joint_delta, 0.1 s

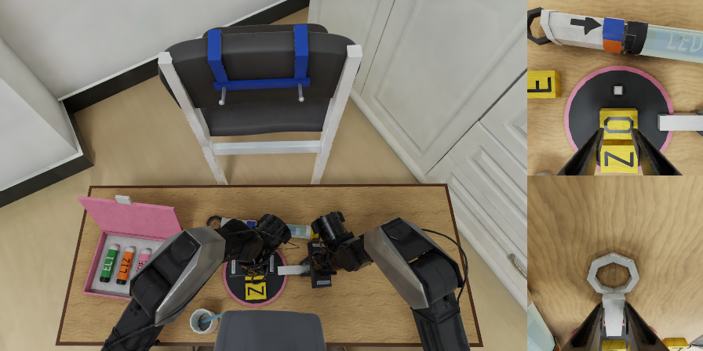R joints 27 133 -67 -4 16 112, 322 -83 313, -2 45 -89, -100 -7 -1, 22. L joints -43 140 -98 35 12 -45, 312 46 342, -1 0 -100, 7 -100 0, 35. Camera 160 -1 1276, 41 3 -91, 2 -100 -2

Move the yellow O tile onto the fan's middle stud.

R497506500501493499487 L500491517485503499533
